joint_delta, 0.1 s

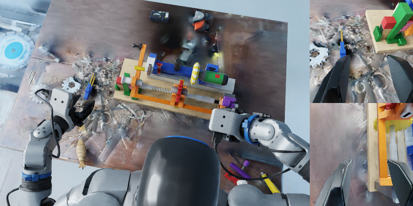R joints -76 -96 63 -47 64 29 29, 209 -74 140, 23 61 -76, 96 -4 26, 43. L joints 35 52 57 -34 -65 55 -26, 214 278 103, 82 -26 -51, -21 -96 15, 44. Camera -1 41 859, 31 6 -95, 19 -98 0

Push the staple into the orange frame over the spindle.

R500500500500500500500499 L498488440506561486546499
